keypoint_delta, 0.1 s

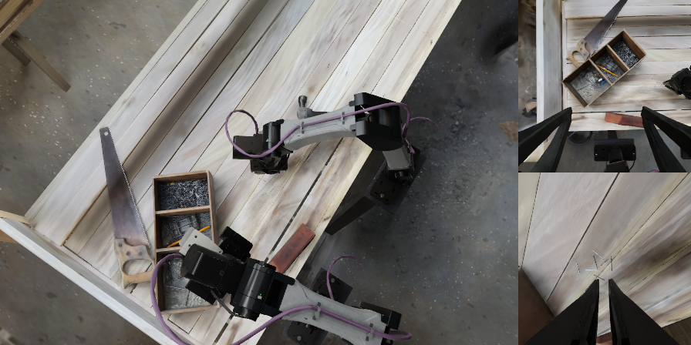R 16 1120 328, -7 100 0, 100 7 6, 12. L -104 855 50, -40 88 27, 55 0 83, 90. Camera 1169, 0 96 27, 100 0 0

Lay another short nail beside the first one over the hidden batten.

R499509501499499495508499502 L500500500
